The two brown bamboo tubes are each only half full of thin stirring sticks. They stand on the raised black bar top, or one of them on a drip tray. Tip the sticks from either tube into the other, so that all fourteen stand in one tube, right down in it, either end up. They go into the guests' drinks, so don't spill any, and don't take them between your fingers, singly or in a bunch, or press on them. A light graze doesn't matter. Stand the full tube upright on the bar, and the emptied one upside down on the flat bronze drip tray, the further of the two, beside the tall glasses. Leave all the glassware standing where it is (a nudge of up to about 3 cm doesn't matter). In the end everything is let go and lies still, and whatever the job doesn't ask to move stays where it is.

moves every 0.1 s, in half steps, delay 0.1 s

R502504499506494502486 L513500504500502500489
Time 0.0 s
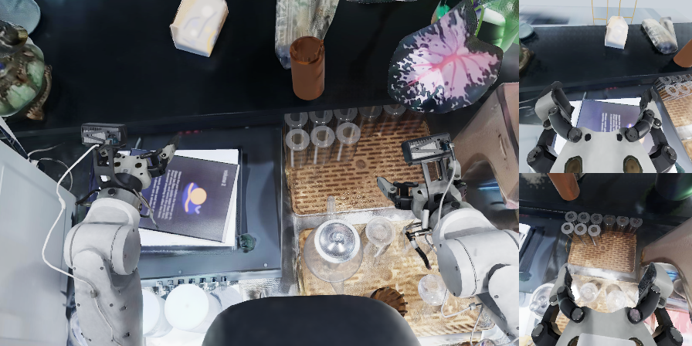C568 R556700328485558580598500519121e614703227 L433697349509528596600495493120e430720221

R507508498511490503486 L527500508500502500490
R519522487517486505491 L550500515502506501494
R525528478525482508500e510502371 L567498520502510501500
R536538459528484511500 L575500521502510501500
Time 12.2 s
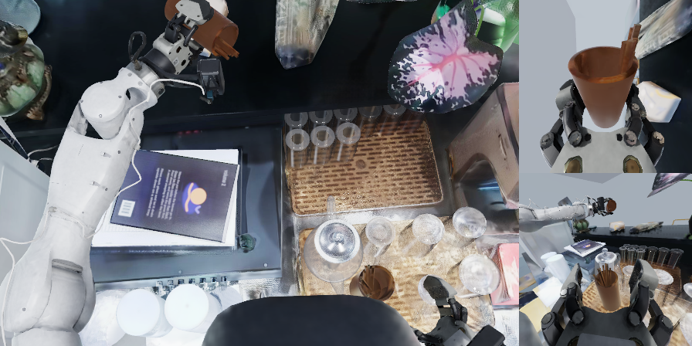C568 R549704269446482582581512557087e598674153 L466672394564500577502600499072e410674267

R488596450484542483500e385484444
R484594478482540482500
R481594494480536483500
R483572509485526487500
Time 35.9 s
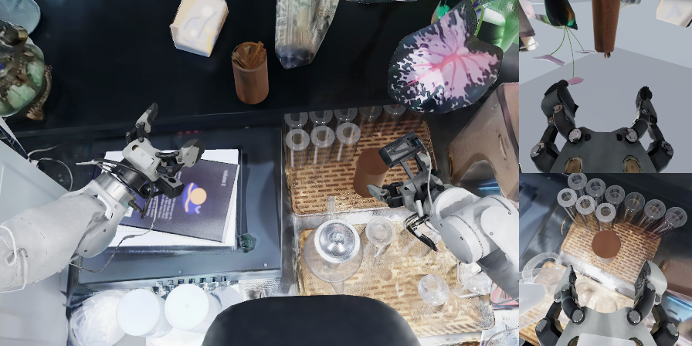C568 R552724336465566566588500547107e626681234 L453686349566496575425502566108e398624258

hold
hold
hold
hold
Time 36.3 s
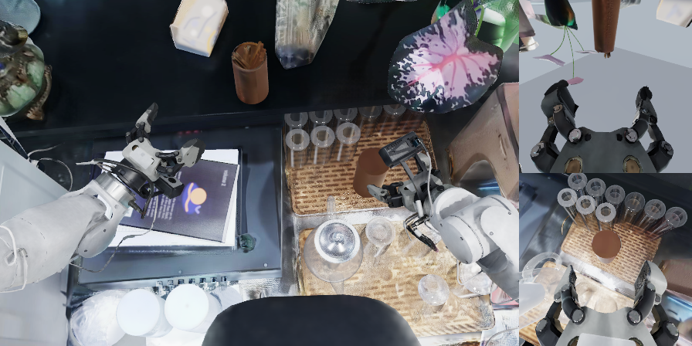C568 R552724336465566566588500547107e626681234 L453686349566496575425502566108e398624258

done
